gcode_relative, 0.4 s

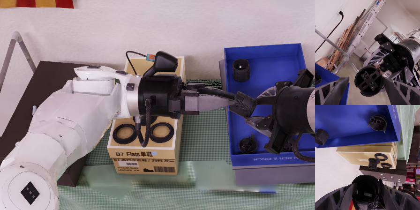R 524 -6 273, 46 65 -60, -88 41 -24, 36. L 536 30 275, -5 -100 -1, -76 3 65, 52. Camera -2 3 957, 61 18 -78, 11 -98 -14

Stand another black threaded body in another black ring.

T1 G91 G1 X0.0 Y0.0 Z0.0 A0.0 B0.0 C0.0 S25.1
T2 G91 G1 X-0.7 Y-4.6 Z-0.3 A-0.3 B-0.2 C-0.2 S25.0
